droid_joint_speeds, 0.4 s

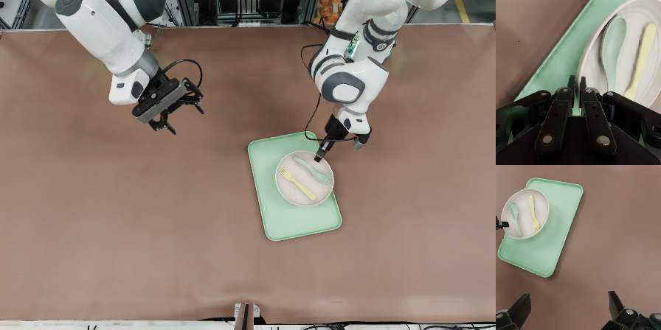R joints 17 -4 17 -125 21 142 -9, 480 -147 307, 17 37 -91, 53 -82 -23, 86. L joints -46 21 9 -128 -129 179 36, 491 258 65, 42 -29 -86, 70 -50 51, 5. Camera 828 27 937, -34 -2 -94, 0 100 -2

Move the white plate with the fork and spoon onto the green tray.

[0.00, 0.00, 0.00, 0.00, 0.00, 0.00, 0.00, 0.00, -0.04, 0.03, 0.05, 0.00, -0.05, -0.03, 0.03, 1.00]
